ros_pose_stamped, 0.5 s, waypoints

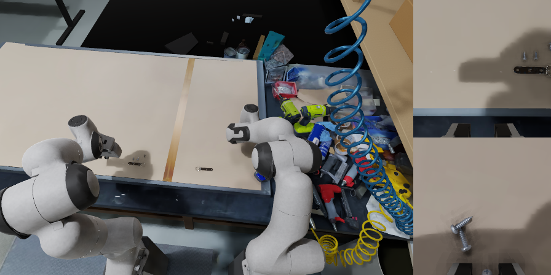R 627 -203 14, -1 0 -100, 31 -95 0, 20. L 372 483 153, 0 0 -100, -1 -100 0, 19. Camera -127 -40 1154, 55 3 -83, 9 -100 2
right_pose: {position: {x: 0.6265, y: -0.2031, z: 0.0144}, orientation: {x: 0.988, y: 0.157, z: -0.004, w: 0.002}}
right_gripper: {position: 0.0204}
left_pose: {position: {x: 0.3717, y: 0.4832, z: 0.1526}, orientation: {x: -1.000, y: 0.003, z: 0.002, w: 0.000}}
left_gripper: {position: 0.0187}

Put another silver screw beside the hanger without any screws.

right_pose: {position: {x: 0.6279, y: -0.2039, z: 0.0122}, orientation: {x: 0.988, y: 0.157, z: 0.001, w: -0.001}}
right_gripper: {position: 0.0094}
left_pose: {position: {x: 0.3718, y: 0.4832, z: 0.1531}, orientation: {x: -1.000, y: 0.003, z: 0.001, w: 0.000}}
left_gripper: {position: 0.0192}
